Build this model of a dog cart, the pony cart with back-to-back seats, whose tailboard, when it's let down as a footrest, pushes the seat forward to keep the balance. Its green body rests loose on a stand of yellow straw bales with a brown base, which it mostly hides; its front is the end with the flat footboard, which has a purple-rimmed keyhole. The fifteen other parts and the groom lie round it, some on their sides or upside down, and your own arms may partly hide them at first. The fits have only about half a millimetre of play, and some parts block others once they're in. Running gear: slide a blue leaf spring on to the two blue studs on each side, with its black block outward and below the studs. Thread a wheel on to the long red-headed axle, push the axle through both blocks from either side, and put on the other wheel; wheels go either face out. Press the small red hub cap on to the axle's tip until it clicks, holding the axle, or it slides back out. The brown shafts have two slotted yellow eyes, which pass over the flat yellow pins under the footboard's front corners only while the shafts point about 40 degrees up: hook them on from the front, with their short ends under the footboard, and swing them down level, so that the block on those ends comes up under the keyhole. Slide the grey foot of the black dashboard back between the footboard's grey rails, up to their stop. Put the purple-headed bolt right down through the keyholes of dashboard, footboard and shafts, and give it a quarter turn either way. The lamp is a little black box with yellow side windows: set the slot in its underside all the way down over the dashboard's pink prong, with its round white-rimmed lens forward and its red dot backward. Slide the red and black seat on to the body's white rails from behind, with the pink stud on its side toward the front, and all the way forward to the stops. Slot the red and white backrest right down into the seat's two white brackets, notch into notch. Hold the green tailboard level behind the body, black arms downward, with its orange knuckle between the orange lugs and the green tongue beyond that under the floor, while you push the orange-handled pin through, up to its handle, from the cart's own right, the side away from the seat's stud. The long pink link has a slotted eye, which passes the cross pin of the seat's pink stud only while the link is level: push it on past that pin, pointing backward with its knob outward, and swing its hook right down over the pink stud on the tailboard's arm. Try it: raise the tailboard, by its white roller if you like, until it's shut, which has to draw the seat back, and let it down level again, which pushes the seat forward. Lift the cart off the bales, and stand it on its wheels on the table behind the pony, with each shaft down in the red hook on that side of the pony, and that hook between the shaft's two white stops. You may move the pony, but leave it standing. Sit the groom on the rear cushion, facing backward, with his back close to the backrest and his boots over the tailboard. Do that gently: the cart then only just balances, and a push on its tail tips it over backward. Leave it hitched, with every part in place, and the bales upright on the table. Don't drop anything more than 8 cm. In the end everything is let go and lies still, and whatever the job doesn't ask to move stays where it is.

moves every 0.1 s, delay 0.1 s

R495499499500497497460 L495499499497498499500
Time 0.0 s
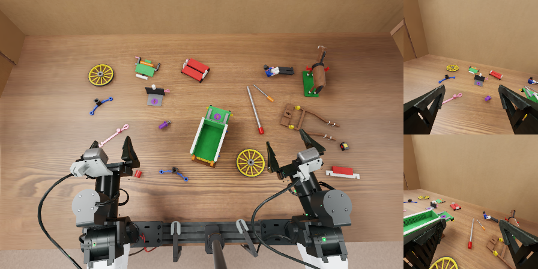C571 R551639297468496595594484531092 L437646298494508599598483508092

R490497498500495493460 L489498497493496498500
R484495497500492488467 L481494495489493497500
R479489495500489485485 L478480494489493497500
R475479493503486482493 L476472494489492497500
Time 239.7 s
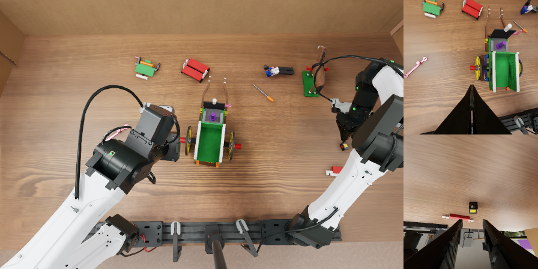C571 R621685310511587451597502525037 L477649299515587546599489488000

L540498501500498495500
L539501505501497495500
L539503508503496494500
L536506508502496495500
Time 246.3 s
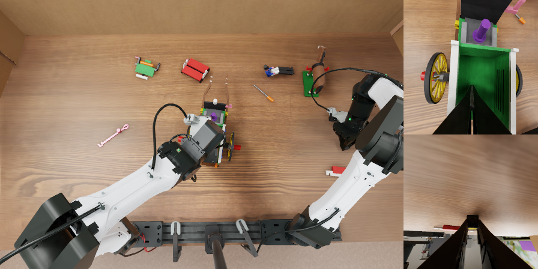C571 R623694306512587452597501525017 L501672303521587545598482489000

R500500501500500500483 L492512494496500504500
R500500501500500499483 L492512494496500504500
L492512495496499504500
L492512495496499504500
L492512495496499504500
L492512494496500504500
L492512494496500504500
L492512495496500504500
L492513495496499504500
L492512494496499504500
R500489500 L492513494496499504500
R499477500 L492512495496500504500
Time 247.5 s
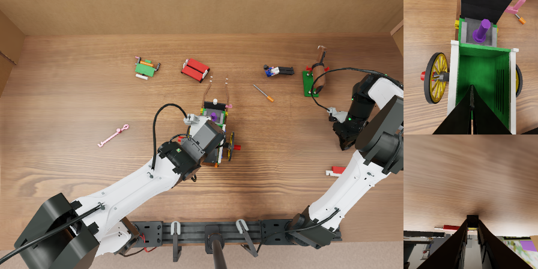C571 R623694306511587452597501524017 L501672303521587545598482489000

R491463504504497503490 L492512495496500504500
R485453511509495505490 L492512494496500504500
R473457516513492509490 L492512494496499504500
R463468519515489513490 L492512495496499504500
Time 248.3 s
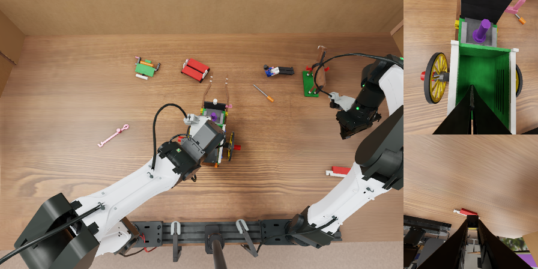C571 R611674310506594467594507535017 L501672303521587545598482489000

R459496507509488516490 L492512494496499504500
R455496509511488517490 L492512495496499504500
R461498506509489515490 L492512495496499504500
R458496507509489517490 L492512495496500504500
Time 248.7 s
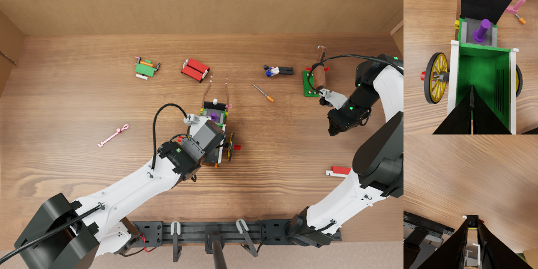C571 R600671313497597477588514545017 L501672303521587545598482489000

R455496507510488518490 L492512494496500504500
R461498505508489515490 L492513494496500504500
R458495506510488516490 L492512494496499504500
R455494507511488517490 L492512494496499504500
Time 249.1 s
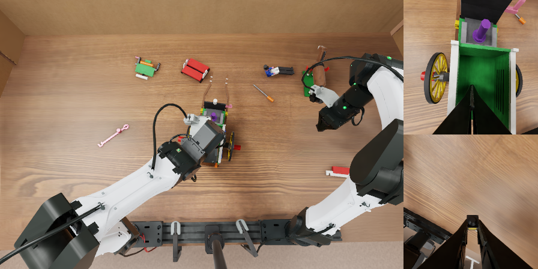C571 R590668315487598486582519554017 L501672303521587545598482489000

R461496505509489515490 L492512495496499504500
R458494506509489516490 L492512495496500504500
R455493507511488518490 L492512494496500504500
R461495504509489516490 L492512494496500504500
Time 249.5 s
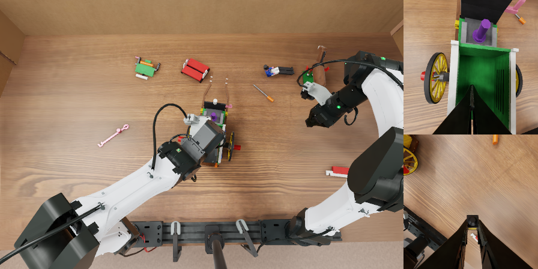C571 R580665318476597495574521564017 L501672303521587545598482489000

R458493504509488516490 L492512494496499504500
R455492506511488517490 L492512495496499504500
R460494504509489515490 L492512495496499504500
R458491504509489517490 L492512495496500504500
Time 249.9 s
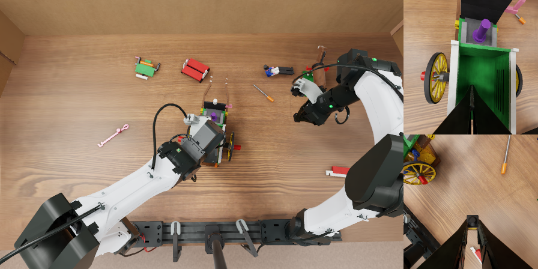C571 R570662321465594503564522573017 L501672303521587545598482489000

R455490506511488518490 L492512494496500504500
R461492504509489515490 L492512494496500504500
R458490502509488516490 L492513494496499504500
R455489504510487517490 L492512495496499504500
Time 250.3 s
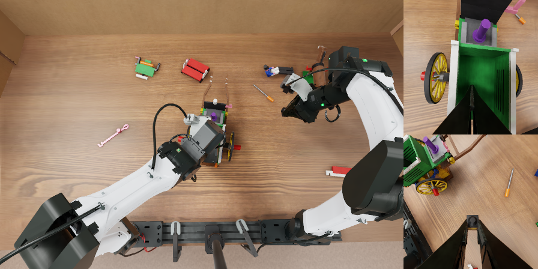C571 R561659323455589508556520580017 L501672303521587545598482489000

R461491502508489516490 L492512495496499504500
R458489501509488517490 L492512494496500504500
R456487502510488518490 L492512495496500504500
R461489500508489515490 L492512494496500504500
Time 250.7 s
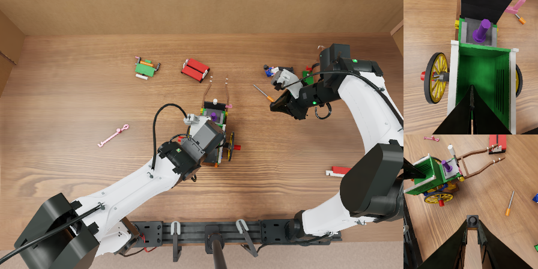C571 R550655326443581514544516588017 L501672303521587545598482489000

R459488499508488516490 L492512495496499504500
R457487501510488518490 L492512495496499504500
R463489499508489516490 L492512495496499504500
R460490497507488517490 L492512494496500504500
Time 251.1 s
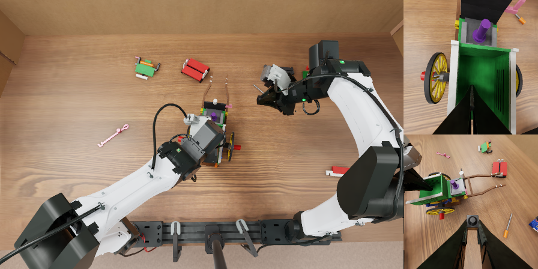C571 R541652329434573517535510593017 L501672303521587545598482489000

R457490499509487517490 L492512494496500504500
R463493496506489515490 L492512495496500504500
R466503494503489514490 L492512495496499504500
R470511495503491513490 L492512494496499504500
